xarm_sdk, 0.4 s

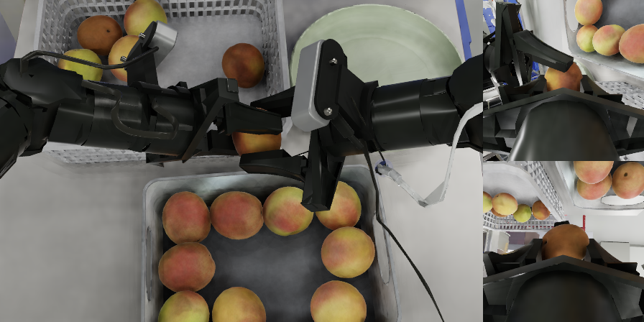R 334 -3 155, 16 84 -51, -99 15 -6, 46. L 337 3 153, 16 -86 -49, 6 51 -86, 41. Camera 3 1 726, 47 2 -88, 1 -100 -2
right.set_servo_cartesian([333.9, -3.5, 154.9, -173.2, 58.9, -93.0])
right.set_gripper_position(465)
left.set_servo_cartesian([336.6, 3.1, 153.0, -119.8, 7.6, -173.8])
left.set_gripper_position(415)

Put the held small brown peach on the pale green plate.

right.set_servo_cartesian([334.1, -3.3, 154.8, -173.0, 58.9, -92.8])
right.set_gripper_position(339)
left.set_servo_cartesian([336.7, 3.2, 153.0, -119.8, 7.6, -173.7])
left.set_gripper_position(373)
